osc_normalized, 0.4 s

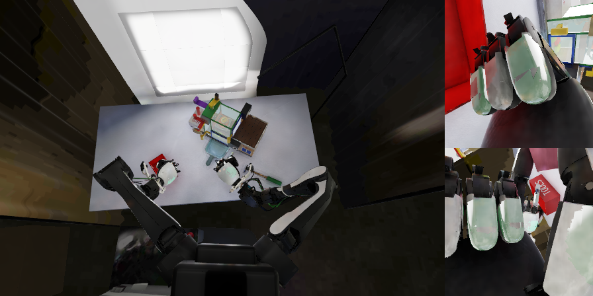R 336 -8 98, 33 38 -86, -41 -76 -50, 31, tips 45 104 74, 49 48 79, 24 79 11, 36 79 -5, 51 78 -21. L 319 323 53, 34 26 -91, 62 -78 1, 89, tips 16 -133 69, 18 -17 74, 16 -78 7, 32 -76 -5, 50 -74 -17. Camera 6 18 1191, 35 0 -94, 1 -100 1

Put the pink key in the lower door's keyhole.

[0.000, 0.000, 0.000, 0.000, 0.000, 0.000, 1.00, 0.000, 0.000, 0.000, 0.000, 0.000, 0.000, 0.000, 0.000, 0.000, 0.000, 0.000, 0.000, 0.000, 0.000, 0.000, -0.007, -0.010, 0.123, 0.009, -0.001, -0.005, -0.98, 0.000, 0.000, 0.000, 0.000, 0.000, 0.000, 0.000, 0.000, 0.000, 0.000, 0.000, 0.000, 0.000, 0.000, 0.000]
